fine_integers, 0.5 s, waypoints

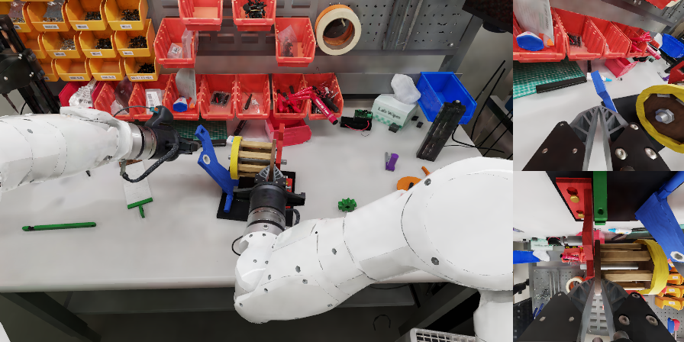R 555 52 165, 98 0 -18, 1 100 2, 9. L 634 250 132, 64 -45 -63, -35 -89 29, 0. Camera 85 38 672, 67 7 -74, 10 -99 0
55474,5189,16498,204,17527,120,869,63434,25041,13153,24941,-2937,10603,0

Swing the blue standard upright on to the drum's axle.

55495,4990,16498,428,17570,-260,0,63459,25018,13090,24938,-2964,10615,0
